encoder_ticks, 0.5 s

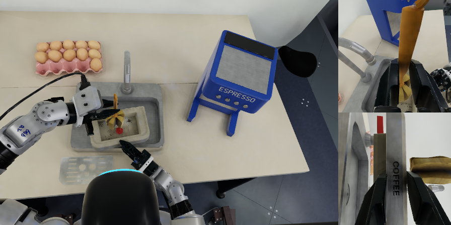R joints -6 -14 14 -10 -83 -29 -14, 267 7 99, 66 74 14, -16 -5 99, 21. L joints -111 80 -75 -15 -89 24 -26, 298 24 285, 33 -86 -38, -94 -29 -17, 12. Camera 5 -4 858, 43 -17 -89, -7 -99 15
1978,1892,2207,1933,1103,1723,1894,21,782,2955,1194,1880,1031,2322,1750,12

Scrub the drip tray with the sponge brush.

1976,1892,2205,1933,1104,1723,1895,0,917,2780,1222,1914,1113,2284,1887,0
